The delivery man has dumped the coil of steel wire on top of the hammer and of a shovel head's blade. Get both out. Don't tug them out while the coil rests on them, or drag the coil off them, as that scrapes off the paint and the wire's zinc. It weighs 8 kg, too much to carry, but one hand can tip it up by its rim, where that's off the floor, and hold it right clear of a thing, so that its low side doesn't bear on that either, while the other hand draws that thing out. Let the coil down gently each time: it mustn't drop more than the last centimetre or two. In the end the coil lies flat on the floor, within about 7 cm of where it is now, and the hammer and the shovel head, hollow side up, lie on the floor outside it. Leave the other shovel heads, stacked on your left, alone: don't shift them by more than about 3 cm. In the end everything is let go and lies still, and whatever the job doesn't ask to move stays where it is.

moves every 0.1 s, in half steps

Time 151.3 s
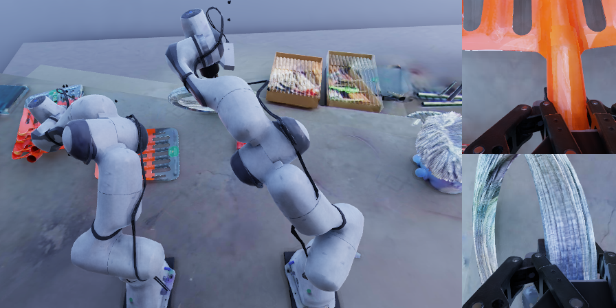C556 R483692457518598504503504400049e522642349 L319755425502600503511502401028e411643362

R509518513 L421490468492502505490
R509518513 L428492471493502503490
R509518513 L438492475493502503490
R509518513 L446492477493500503490
R509518513 L452492479492500505490
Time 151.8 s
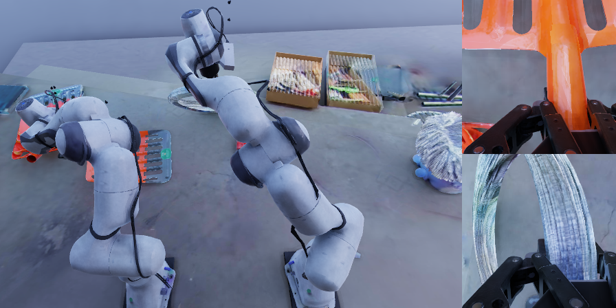C556 R483692457518598504503504400049e522642349 L310755422502600503511502401028e405646363

R509518513 L456492479492500505490
R509518513 L458494480492502505490
R509518513 L458494480492500505490
R509518513 L461494480492500505490
R509518513 L459494479492500505490e479506499
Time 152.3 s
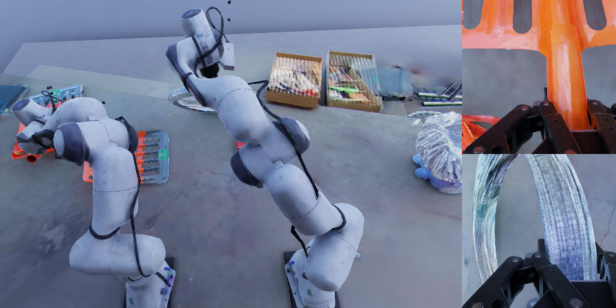C556 R483692457518598504503504400049e522642349 L307755422502600502510502401028e403647363

R509518513 L460496477492500505490e479506499
R509518513 L462496478492500505490
R510518514 L466494478492500505490
R510518514 L468492480491500506490
R509518513 L471492479491500506490
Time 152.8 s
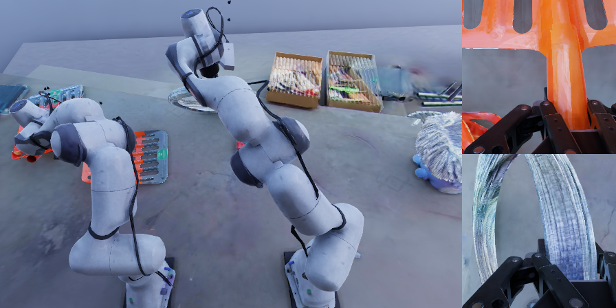C556 R483692457518598504503504400049e522642349 L306755422503600503511503401028e401647363

R510518514 L472492480491500506490
R510518514 L472492480491500506490
R510518514 L475492479491500506490
R510518514 L480496483492500505490
R510518514 L490496489
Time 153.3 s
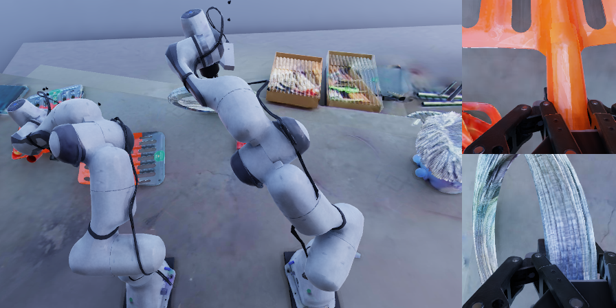C556 R483692457518598504503504400049e522642349 L302755420501600500510500401028e399648363

R510518514 L499496494
R510518514 L506496499
R510518514 L506496499
R510518514 L507496500
R510518514 L507496500
R510518514 L507496500
R510518514 L507496500
R510518514 L507496500
R510518514 L507496500
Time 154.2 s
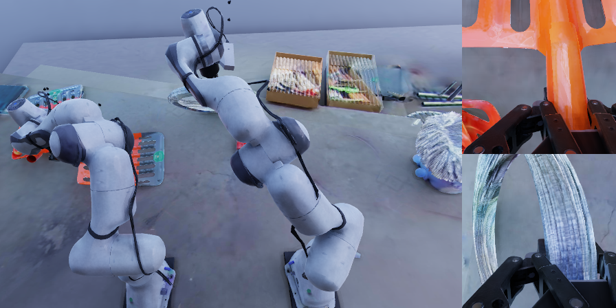C556 R483692457518598504503504400049e522642349 L302755419500600499510499401028e399648363

R510518514 L507496500
R510518514 L507498500
R510518514 L507498500
R510518514 L507500500
R510518514 L507500500
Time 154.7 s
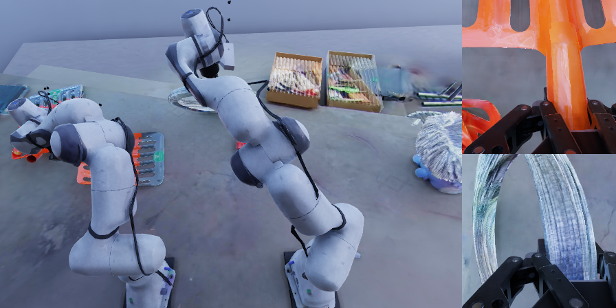C556 R483692457518598504503504400049e522642349 L302754419499600499510499401028e400648364

R510518514 L507500500501500498533
R510518514 L507500500501500498533
R510518514 L507500500501500498533
R510518514 L505502503503500499525
R510518514 L504504505506498499513
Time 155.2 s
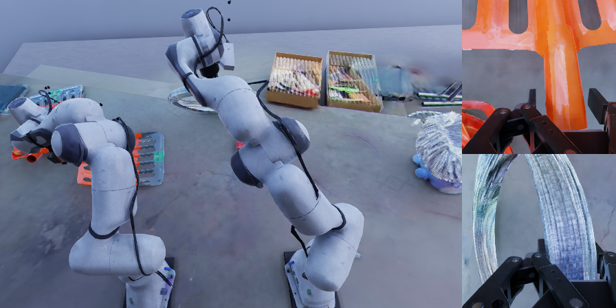C556 R483692457518598504503504400049e522642349 L302754419499600497509498400061e400648364

R510518514 L502504504
R510518514 L500504504
R510518514 L500502507
R510518514 L499500509
R510518514 L501500510
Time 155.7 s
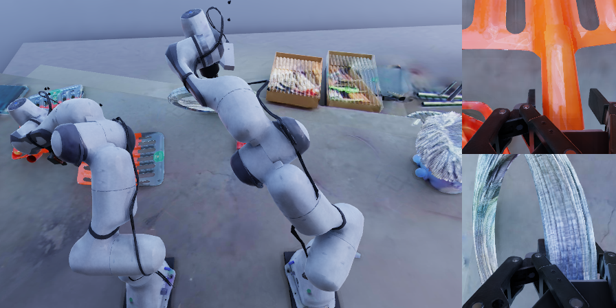C556 R483692457518598504503504400049e522642349 L302754418499600498510498401061e400648363

R510518514 L501502510
R510518514 L500502507
R510518514 L500502504
R510518514 L499462502
R510518514 L497422501
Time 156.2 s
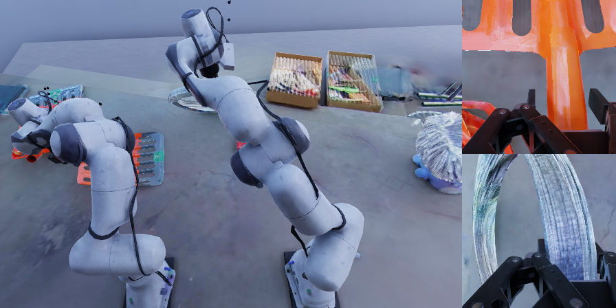C556 R483692457518598504503504400049e522642349 L303753420500600501511501401061e401646362

R510518514 L506386502499502497508
R510518514 L517362499496504495508
R510518514 L552364505493508493510
R510518514 L581376511490508489500
R510518514 L610402521490510486500
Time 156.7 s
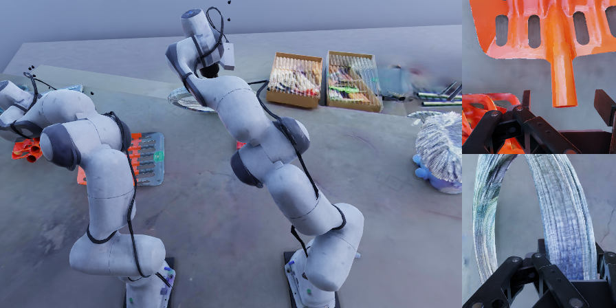C556 R483692457518598504503504400049e522642349 L308733422505600505507505400072e402637356

R510518514 L627420524486510484500
R510518514 L634432524486510484500
R510518514 L634438521486510484500e533466471
R510518514 L632436520486510484505e527468470
R510518514 L632434520489510484505
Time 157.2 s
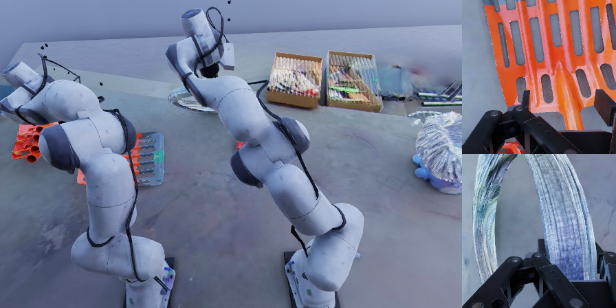C556 R483692457518598504503504400049e522642349 L336719431520598503498503400074e409629350

R510518514 L631432522489510484506
R510518514 L628430522489510484500
R510518514 L627430524489512484500
R510518514 L626432526488512485500
R510518514 L625434527488510485500
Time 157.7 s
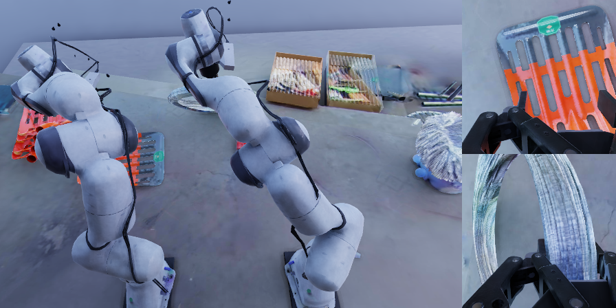C556 R483692457518598504503504400049e522642349 L363707438534594500488504401078e413625345

R510518514 L627436531488510485500
R510518514 L628436534491510485505
R510518514 L631438536492508483505
R510518514 L630438538492508483507
R510518514 L631438536490508482500
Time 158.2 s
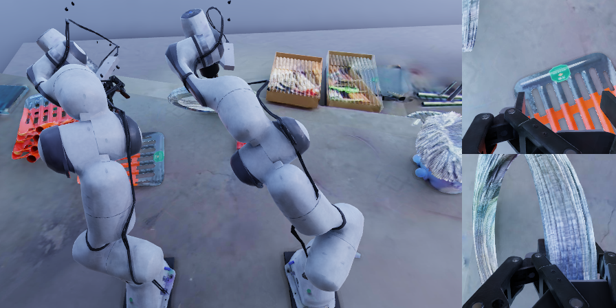C556 R483692457518598504503504400049e522642349 L389695445547588496480506402084e415624345

R510518514 L630440538490510482500
R510518514 L627442538491510485500
R510518514 L627452543491510485500
R510518514 L626462547490510486500
R510518514 L625482556487510487500
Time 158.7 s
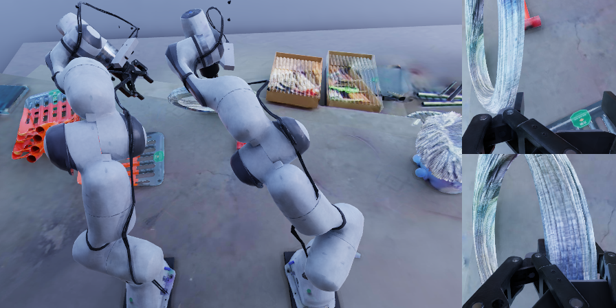C556 R483692457518598504503504400049e522642349 L417682452560580493473511404085e417626347

R510518514 L624496562487512487500
R510518514 L609512563488510490500
R510518514 L594522560488510492500
R510518514 L566526549488508497500
R510518514 L546524536488506500500
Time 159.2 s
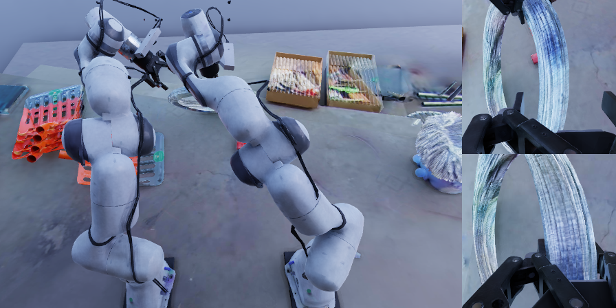C556 R483692457518598504503504400049e522642349 L439680462567573488468514406085e419634356

R510518514 L518522521489504502500
R510518514 L501520510488502504500
R510518514 L493518503488500504500
R510518514 L491516499490498505500
R510518514 L494518498490498505500
